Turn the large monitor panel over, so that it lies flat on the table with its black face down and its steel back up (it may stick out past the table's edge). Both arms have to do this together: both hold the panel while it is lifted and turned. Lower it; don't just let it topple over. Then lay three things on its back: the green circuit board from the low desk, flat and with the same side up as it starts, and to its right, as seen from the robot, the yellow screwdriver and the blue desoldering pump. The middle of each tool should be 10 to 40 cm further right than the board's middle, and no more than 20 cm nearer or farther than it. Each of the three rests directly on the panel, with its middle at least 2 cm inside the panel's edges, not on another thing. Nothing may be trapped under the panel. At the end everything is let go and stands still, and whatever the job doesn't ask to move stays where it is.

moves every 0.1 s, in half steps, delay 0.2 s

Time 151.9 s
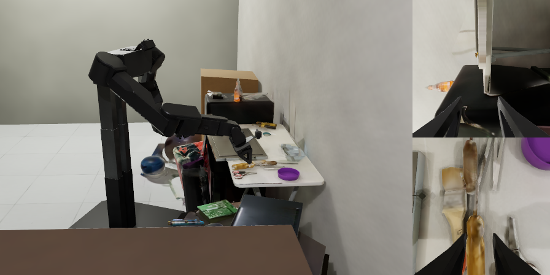C520 R550684669543590508519500402034e465614631 L488690801600500499500600500043e421635846

R496532508
R494528507
R492522501
R492516501
R491516503
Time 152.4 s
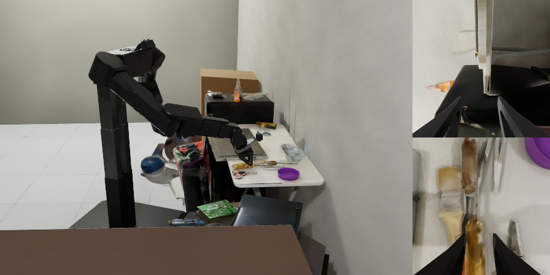C520 R551687669542590508519500402034e466615633 L488690801600500499500600500043e421635846

R491516503
R491516503
R492512503
R496506501500498500467
R499502503500498500467
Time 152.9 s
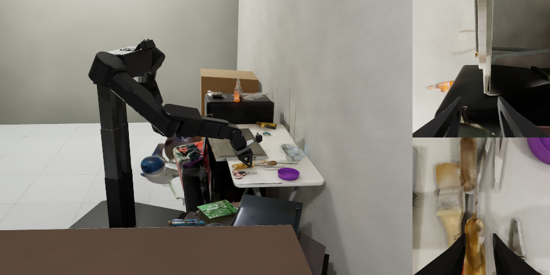C520 R550689669542591508519500402034e466616633 L488690801600500499500600500043e421635846

R500502500498500501479
R499502498498500501479
R500500500500500500479
hold
hold
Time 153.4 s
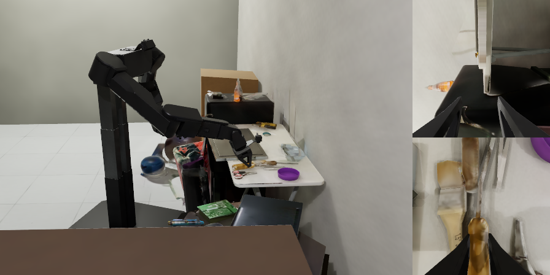C520 R550689669542591508520500402022e466616633 L488690801600500499500600500043e421635846

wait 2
R500486500
R500470500
R499440509
R499414520
R499422537502494493490
R492446548502494493490
R480472561500496496490
